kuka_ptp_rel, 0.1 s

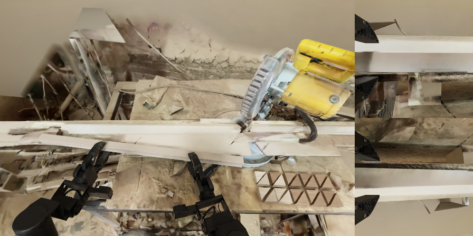R joints -44 -29 94 -111 38 44 -8, 446 148 105, 71 69 -13, 14 4 99, 60. L joints 61 31 26 -125 -45 12 15, 322 495 103, 96 24 -15, -14 -5 -99, 60. Camera 131 48 749, 57 29 -77, 45 -89 0

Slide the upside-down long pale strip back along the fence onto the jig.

R: PTP_REL {A1 -1.27, A2 -0.41, A3 -0.42, A4 -3.33, A5 -0.86, A6 1.83, A7 5.30}
R: GRIP(62.3)
L: PTP_REL {A1 1.91, A2 0.06, A3 2.53, A4 -3.40, A5 1.63, A6 0.94, A7 -4.89}
L: GRIP(62.1)
